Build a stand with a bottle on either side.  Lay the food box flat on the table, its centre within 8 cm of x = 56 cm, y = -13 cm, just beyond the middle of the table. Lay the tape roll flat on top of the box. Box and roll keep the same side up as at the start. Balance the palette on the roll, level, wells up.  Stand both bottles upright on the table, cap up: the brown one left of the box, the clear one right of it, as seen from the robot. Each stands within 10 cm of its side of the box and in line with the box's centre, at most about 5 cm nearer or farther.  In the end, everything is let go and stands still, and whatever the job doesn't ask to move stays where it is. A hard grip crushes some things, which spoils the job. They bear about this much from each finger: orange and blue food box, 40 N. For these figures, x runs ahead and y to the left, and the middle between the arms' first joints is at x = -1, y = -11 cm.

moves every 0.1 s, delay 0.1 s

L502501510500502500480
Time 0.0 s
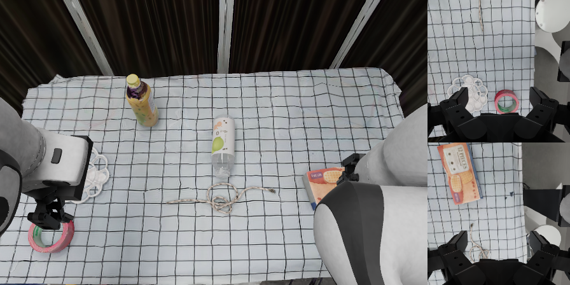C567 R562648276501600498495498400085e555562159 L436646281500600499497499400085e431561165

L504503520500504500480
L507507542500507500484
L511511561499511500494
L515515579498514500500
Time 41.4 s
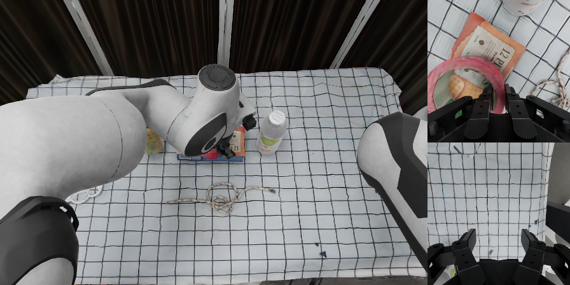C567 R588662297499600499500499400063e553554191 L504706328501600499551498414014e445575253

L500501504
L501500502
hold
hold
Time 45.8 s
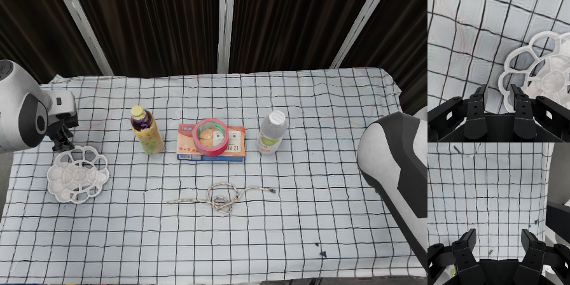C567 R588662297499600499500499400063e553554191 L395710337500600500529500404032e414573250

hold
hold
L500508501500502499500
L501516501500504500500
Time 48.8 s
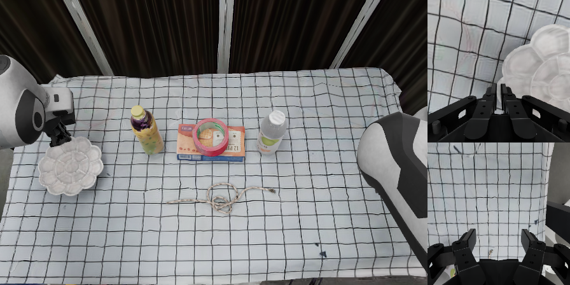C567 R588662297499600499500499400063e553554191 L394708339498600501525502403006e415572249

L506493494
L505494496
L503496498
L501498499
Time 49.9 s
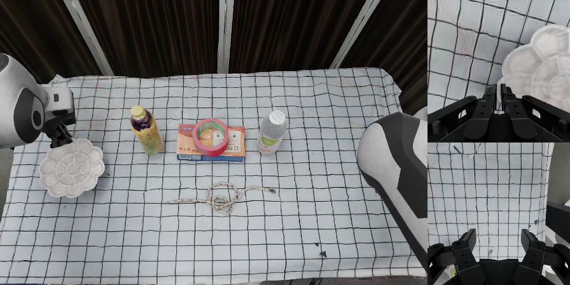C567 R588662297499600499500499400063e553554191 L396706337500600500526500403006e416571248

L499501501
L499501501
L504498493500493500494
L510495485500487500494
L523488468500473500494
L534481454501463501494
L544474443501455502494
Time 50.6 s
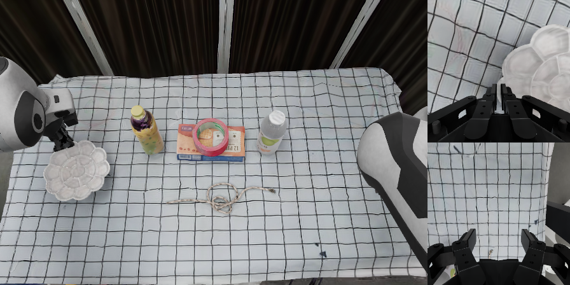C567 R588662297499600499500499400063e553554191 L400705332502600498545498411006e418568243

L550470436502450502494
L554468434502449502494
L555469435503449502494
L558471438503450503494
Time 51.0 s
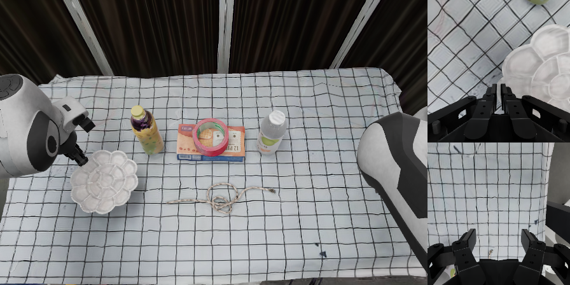C567 R588662297499600499500499400063e553554191 L416698315502600497582497443006e426560229

L560472442503451503494
L566475449503454502494
L569476454503457502494
L572479461502460501494
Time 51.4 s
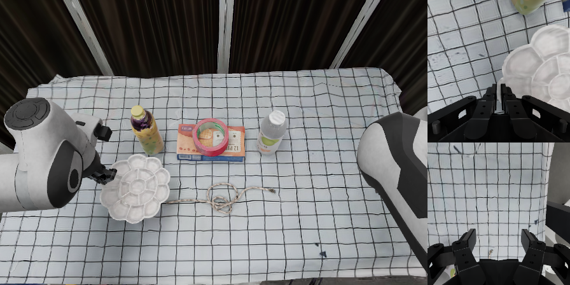C567 R588662297499600499500499400063e553554191 L436692301501600499599499486006e434555212

L574480466501463501494
L576483476501464501494
L577484484501463501494
L576488501501460501494
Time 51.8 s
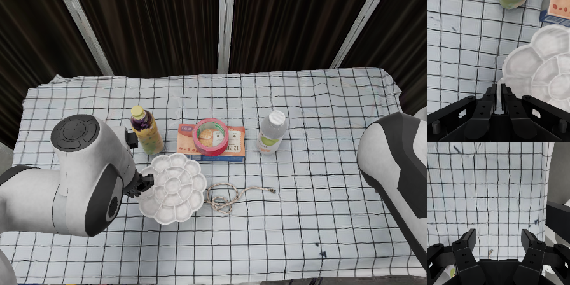C567 R588662297499600499500499400063e553554191 L459687293501600500597499523006e439554202

L575491516500457501494
L565495540499456500494
L556501560498457500494
L542510573498460499494
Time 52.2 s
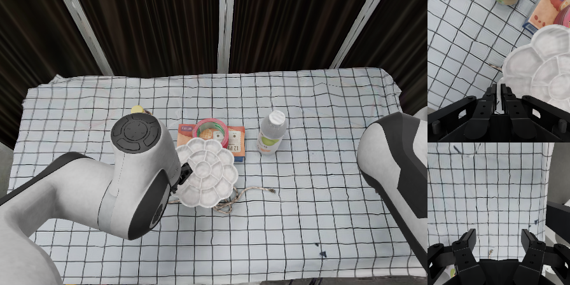C567 R588662297499600499500499400063e553554191 L479683298499600503579499561006e442555207

L534518578497462499494
L525530566497470499494
L520538552497477499494
L514538534497486500494
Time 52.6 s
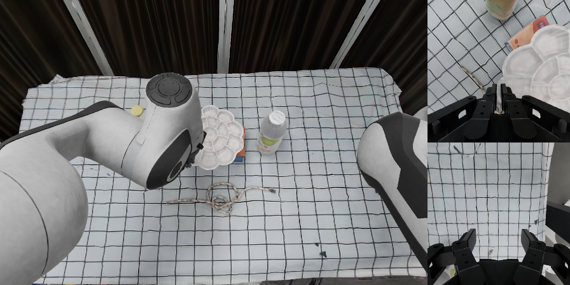C567 R588662297499600499500499400063e553554191 L486688317500600501556499583006e440559227

L510534521498491500494
L508526514500495501494
L507519512502497501494
L505512511503498501494
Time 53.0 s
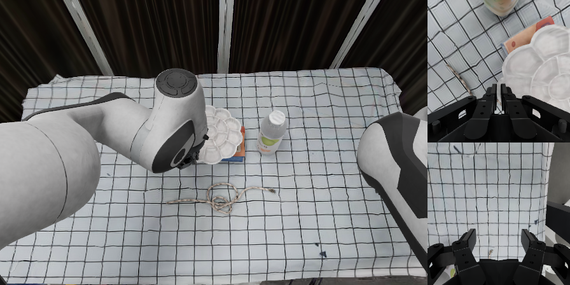C567 R588662297499600499500499400063e553554191 L488697320501600497551502586006e439563238

L504507510503499501494
L503504510503499501494
L503502510503499502494
L503502509503499502494
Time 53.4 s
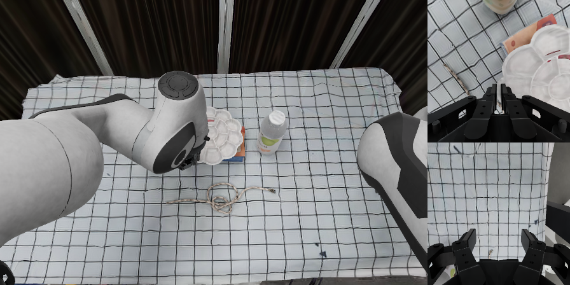C567 R588662297499600499500499400063e553554191 L488698320501600497551502586006e439564240

L503503509503499501494
L504503507
L502503505
L501502503
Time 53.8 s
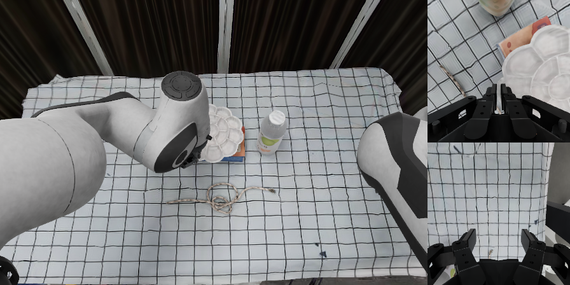C567 R588662297499600499500499400063e553554191 L489698322500600500550500587006e439564240

hold
hold
hold
hold
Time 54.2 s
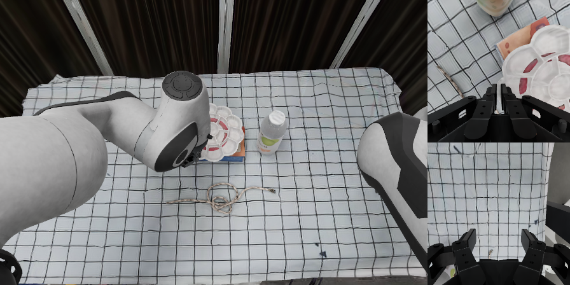C567 R588662297499600499500499400063e553554191 L489699322500600500550500587006e439565241

hold
L499499499500500500516
L499499499500500500516
L499499499500500500514
L499499499500500500505
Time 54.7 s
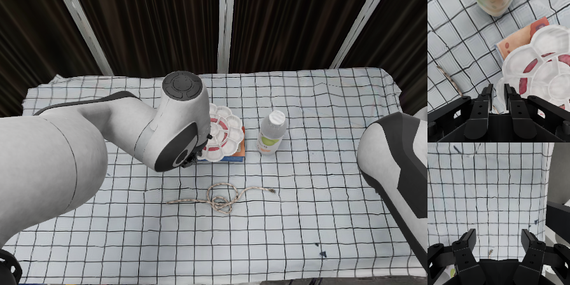C567 R588662297499600499500499400063e553554191 L489699322500600500550500587022e439565241

L499489499
L499479499
L490464490
L481452479
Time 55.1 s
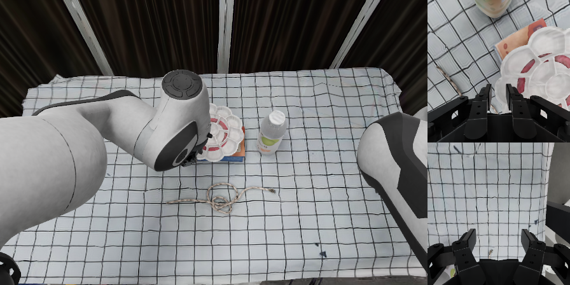C567 R588662297499600499500499400063e553554191 L489696323500600501549499587022e439563237

L464447460
L448447445
L438449433
L433452427
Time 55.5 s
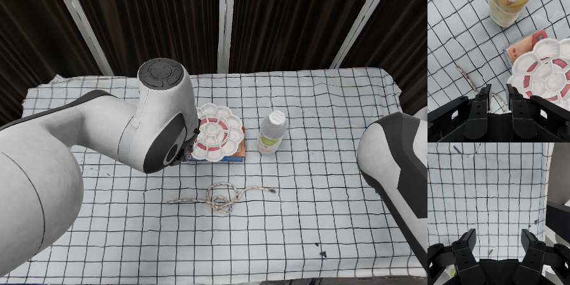C567 R588662297499600499500499400063e553554191 L479681315501600500549499587022e440557220

L434454427
L436456429
L445461436
L455467443
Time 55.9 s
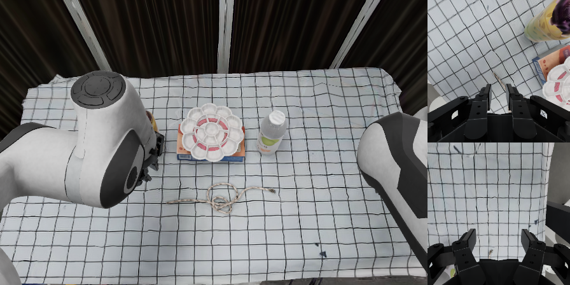C567 R588662297499600499500499400063e553554191 L460668299499600500549501587022e441555193

L469477454
L480485463
L491493474
L499499482499502498500
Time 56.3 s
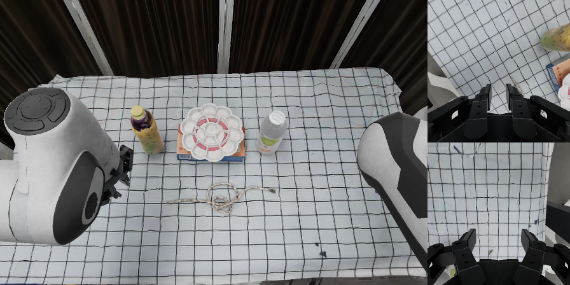C567 R588662297499600499500499400063e553554191 L451661290498600502548500588022e442558176

L503502486498502498500
L504503489497502497500
L504503489497502497500
L504503490498502497500
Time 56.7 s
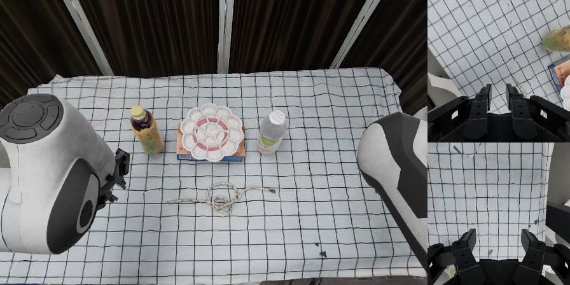C567 R588662297499600499500499400063e553554191 L451661288498600501549500587022e442559173

L503502492
L502501494
L501500496
hold
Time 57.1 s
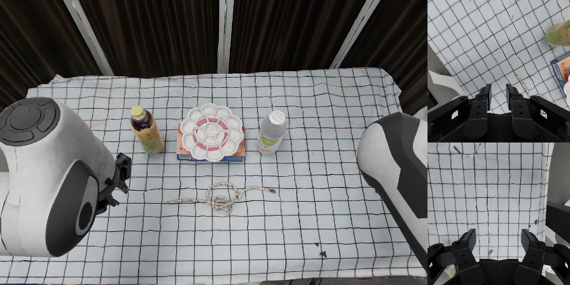C567 R588662297499600499500499400063e553554191 L452662286500600500550500587022e442559172

hold
hold
hold
hold
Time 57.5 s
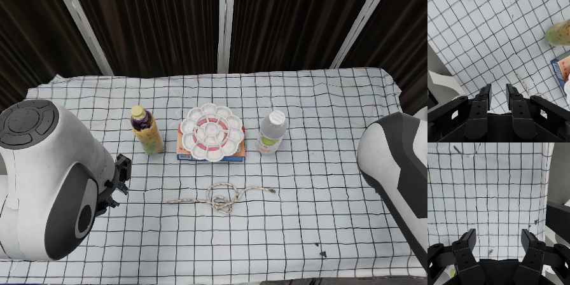C567 R588662297499600499500499400063e553554191 L452661286500600501550500586022e442559171

hold
hold
hold
hold
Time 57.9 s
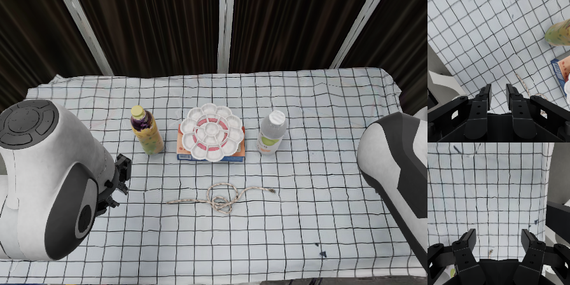C567 R588662297499600499500499400063e553554191 L452661286500600501550500586022e442559171

hold
hold
hold
hold
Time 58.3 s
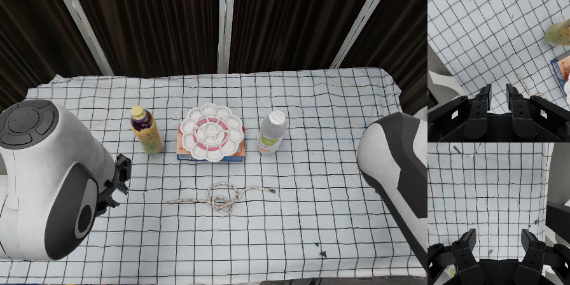C567 R588662297499600499500499400063e553554191 L452661286500600501550500586022e442559171

hold
hold
hold
hold
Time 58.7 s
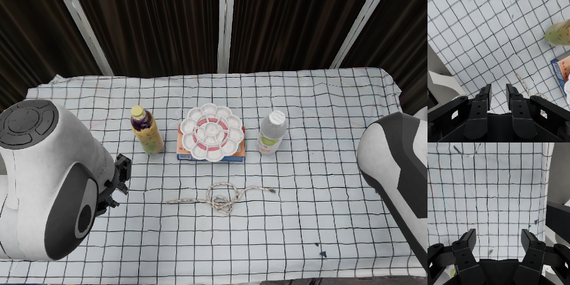C567 R588662297499600499500499400063e553554191 L452661286500600501550500587022e442559171

done
